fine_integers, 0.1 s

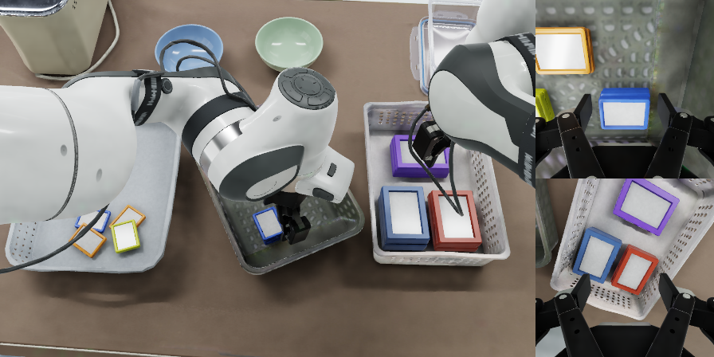R 453 -238 170, 0 -1 -100, 47 -88 0, 77. L 389 17 28, -4 9 -100, -89 -46 0, 70. Camera 11 -2 858, 48 4 -88, 8 -100 -1
45330,-23765,16989,30413,7659,-38,7686,38875,1669,2807,-26363,16029,1226,7047

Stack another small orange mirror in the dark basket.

45331,-23745,16987,30402,7661,-38,7688,38843,1732,5467,-26450,15942,1084,7089
